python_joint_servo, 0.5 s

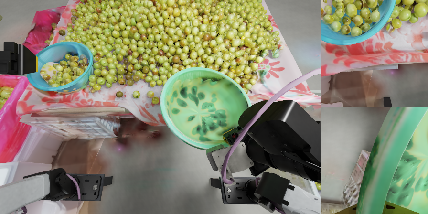R joints 52 53 54 -71 8 -67, 130 -181 543, 32 18 -93, 83 43 36, 8. L joints 13 78 97 -84 5 12, 273 359 670, 43 2 -90, 0 -100 -2, 94. Camera 54 2 923, 42 1 -91, 2 -100 -1
right.servo_j([0.912, 0.917, 0.935, -1.246, 0.139, -1.161])
right.gripper.move(0.008)
left.servo_j([0.227, 1.360, 1.694, -1.469, 0.083, 0.211])
left.gripper.move(0.094)

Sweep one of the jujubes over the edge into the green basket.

right.servo_j([1.411, 1.038, 0.938, -1.264, 0.267, -0.698])
right.gripper.move(0.000)
